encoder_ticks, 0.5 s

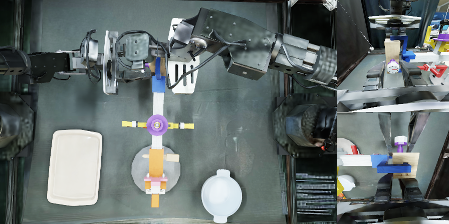R joints -20 13 -7 4 77 -19, 135 -45 175, -2 13 -99, 100 -1 -2, 7. L joints 33 15 45 -143 69 162, 149 13 164, -3 -100 6, -100 3 2, 37. Camera -3 -2 699, 7 -5 -100, 0 -100 5
1820,2191,1974,2091,2919,1833,7,2427,2215,2562,421,2828,3887,37

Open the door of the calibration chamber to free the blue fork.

1779,2192,1970,2142,2951,1516,0,2427,2215,2562,423,2827,3888,0
